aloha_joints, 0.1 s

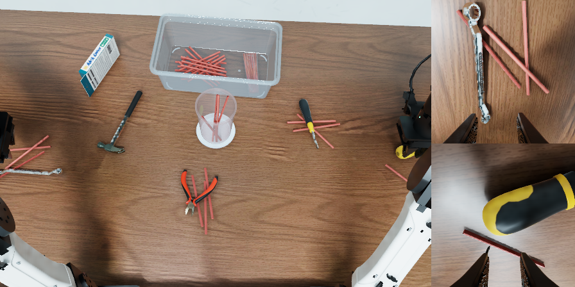R joints -25 134 111 -79 9 -22, 350 -444 55, -25 -4 -97, -3 -100 5, 25. L joints 32 108 83 -61 0 -57, 302 459 106, 8 4 -100, 100 2 8, 29. Camera 1 -2 858, 40 1 -91, 4 -100 0
[0.558, 1.878, 1.451, -1.062, -0.002, -0.987, 0.29, -0.429, 2.334, 1.931, -1.385, 0.155, -0.390, 0.25]

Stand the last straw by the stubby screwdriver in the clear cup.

[0.562, 1.888, 1.453, -1.059, -0.014, -0.986, 0.30, -0.379, 2.220, 1.848, -1.359, 0.241, -0.666, 0.25]
